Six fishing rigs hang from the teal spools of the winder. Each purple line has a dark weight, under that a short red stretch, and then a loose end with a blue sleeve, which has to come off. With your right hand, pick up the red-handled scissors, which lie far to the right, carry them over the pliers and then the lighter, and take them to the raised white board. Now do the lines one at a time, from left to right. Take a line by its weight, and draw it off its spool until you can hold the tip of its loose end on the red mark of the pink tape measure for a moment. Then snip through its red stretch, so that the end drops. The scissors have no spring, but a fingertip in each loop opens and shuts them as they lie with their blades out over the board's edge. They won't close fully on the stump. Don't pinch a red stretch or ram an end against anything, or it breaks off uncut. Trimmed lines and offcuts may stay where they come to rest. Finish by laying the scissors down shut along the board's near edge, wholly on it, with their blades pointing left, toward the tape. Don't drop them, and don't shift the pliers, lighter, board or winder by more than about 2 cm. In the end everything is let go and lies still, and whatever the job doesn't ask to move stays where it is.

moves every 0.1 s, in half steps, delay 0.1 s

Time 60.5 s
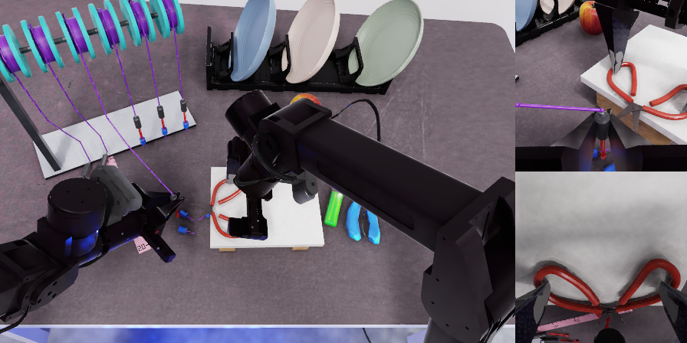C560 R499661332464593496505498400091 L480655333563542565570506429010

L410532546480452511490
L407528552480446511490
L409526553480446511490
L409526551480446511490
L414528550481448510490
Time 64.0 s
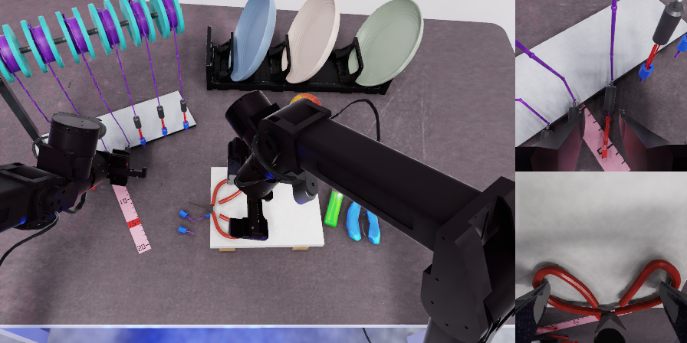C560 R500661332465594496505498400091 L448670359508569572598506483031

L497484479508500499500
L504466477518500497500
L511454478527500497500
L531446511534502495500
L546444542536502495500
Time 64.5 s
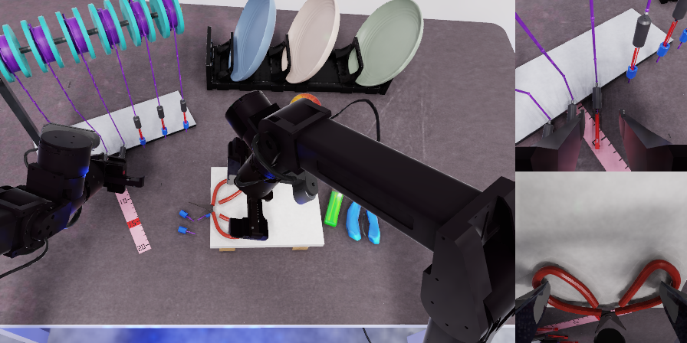C560 R500661332465594496505498400091 L451661356511556582598507482031

L548452555531502495500
L544454556530502496500
L527480555517502499500
L514504551508500499500
L505512536
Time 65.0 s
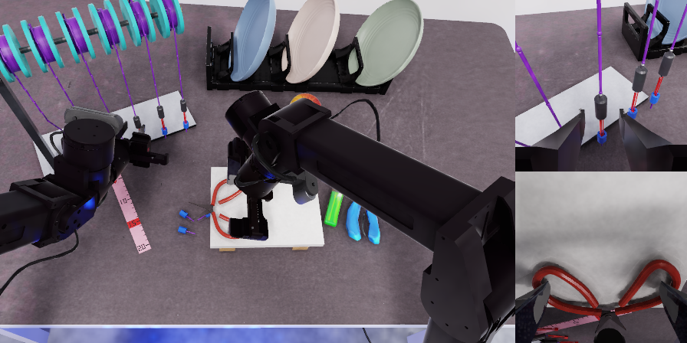C560 R500661332465594496505498400091 L459655369514541590598507482031

L505510525
L503502515
L500500506
hold
hold
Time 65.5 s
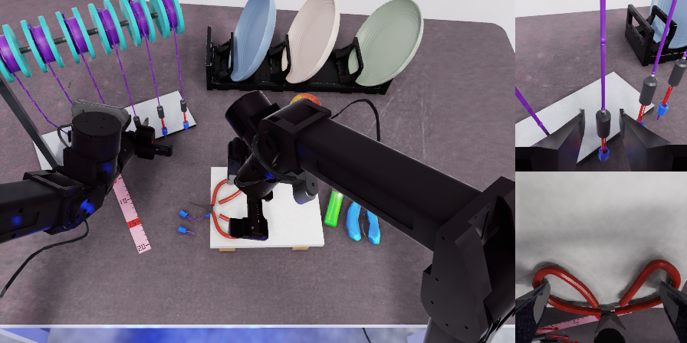C560 R500661332465594496505498400091 L460656372513540591598507483031

L500500503499502502469
L500500503499502502469
L500502500499500502483
L500502500500500500490
L500502500500500500490
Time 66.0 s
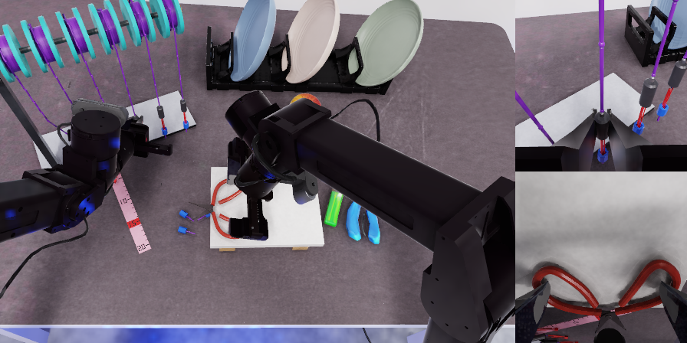C560 R500661332465594496505498400091 L460656372513540591598507482010

L501502498500500500490
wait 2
L498502487
L495502475
L496502444500508500490
L497504421500514500490
L503508408500526500490
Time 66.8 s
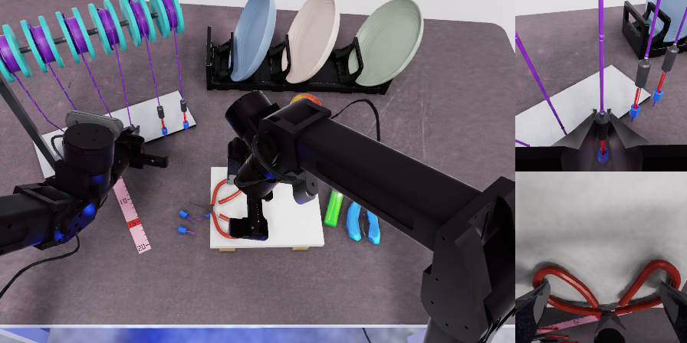C560 R500661332465594496505498400091 L459656360519540590597507476010

L510510403500536500490
L513510400500542500490
L514510398499542502490
L514516414499536502490
L510522427499532502490
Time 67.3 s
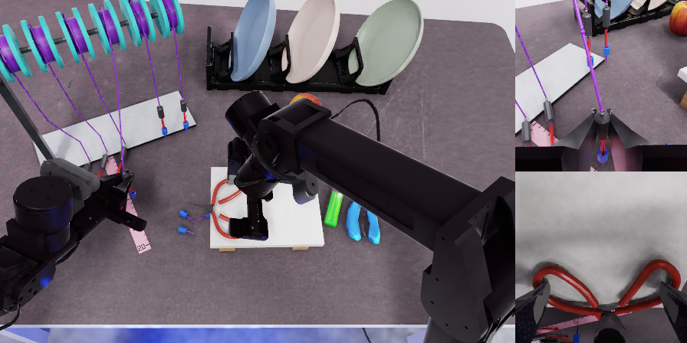C560 R500661332465594496505498400091 L462658338544539581586507449010

L505526457499518502490
L506526481499508502490
L502518494
L500512497
L498512496
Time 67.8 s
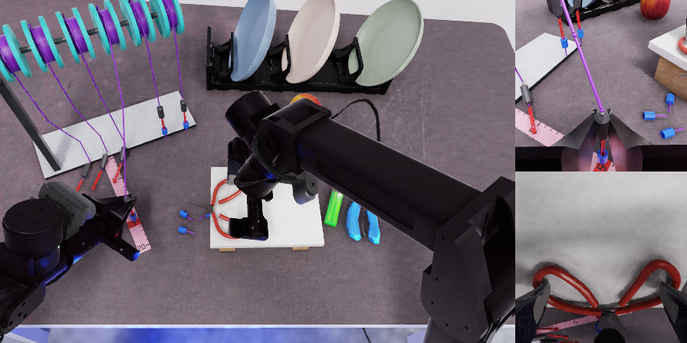C560 R500661332465594496505498400091 L463662335549538578583508445010

L500510494
L498512493
L498512493
L498512493
L498512493
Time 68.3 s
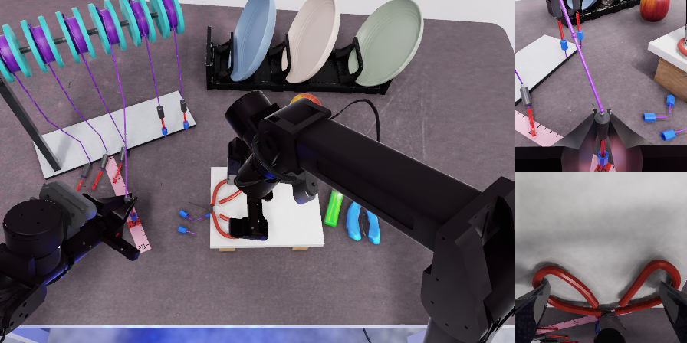C560 R500661332465594496505498400091 L463662335549538579583508445010

L497510495
L497510495
L497510495
L498508496
L498508496
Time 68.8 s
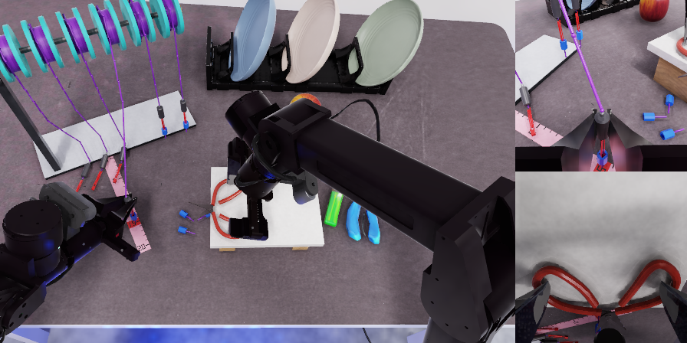C560 R500661332465594496505498400091 L463662335549538578583508445010

L497508497
L497508497
L498508496
L498508496
L498508496
L498498496
L498490496
L525476495497510500490
L552464495501520498490
